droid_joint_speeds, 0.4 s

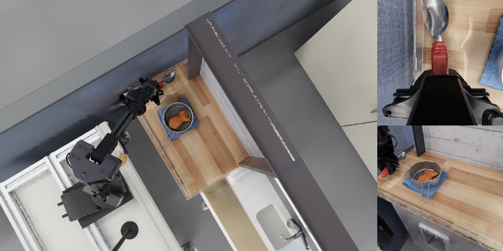R joints 41 19 20 8 45 24, 233 243 32, -4 15 -99, 22 -96 -16, 23. Camera 278 20 956, 3 8 -100, 92 -39 0

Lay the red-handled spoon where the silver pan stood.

[0.00, -0.06, -0.04, -0.01, 0.09, 0.02, 0.83]
